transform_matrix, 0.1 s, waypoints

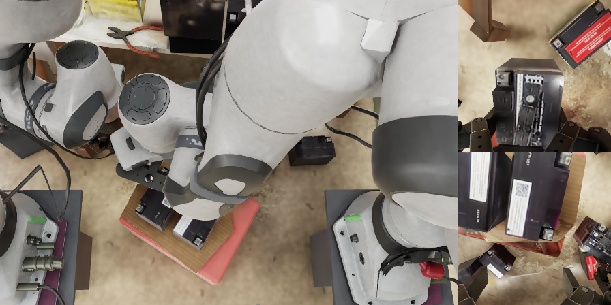R 151 34 342, 8 -10 -99, 37 93 -7, 88. L 233 179 191, -10 -7 -99, 64 -77 -1, 68. Camera -108 6 1216, 29 -7 -95, -2 -100 7
right matrix: -0.924 0.374 0.079 0.151 0.365 0.925 -0.102 0.034 -0.111 -0.065 -0.992 0.342; gripper: 0.088
left matrix: 0.763 0.638 -0.100 0.233 0.635 -0.770 -0.068 0.179 -0.120 -0.012 -0.993 0.191; gripper: 0.068

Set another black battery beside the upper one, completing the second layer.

right matrix: -0.944 0.319 0.086 0.175 0.313 0.947 -0.070 0.004 -0.104 -0.039 -0.994 0.337
left matrix: 0.773 0.626 -0.102 0.245 0.622 -0.779 -0.074 0.175 -0.126 -0.006 -0.992 0.252; gripper: 0.028
